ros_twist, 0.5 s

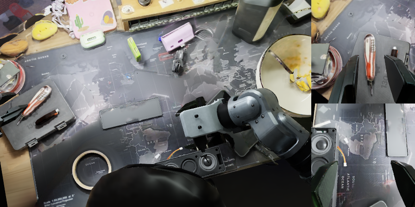R 192 -36 94, -24 61 -75, 93 36 0, 63. L 206 321 98, 58 -42 -69, -58 -81 0, 31. Camera 120 16 727, 19 2 -98, 13 -99 0

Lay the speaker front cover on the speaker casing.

right_twist: {linear: {x: 0.042, y: 0.126, z: -0.007}, angular: {x: -0.02, y: 0.00, z: -0.02}}
right_gripper: {position: 0.063}
left_twist: {linear: {x: 0.000, y: 0.000, z: 0.000}, angular: {x: 0.00, y: 0.00, z: 0.00}}
left_gripper: {position: 0.032}
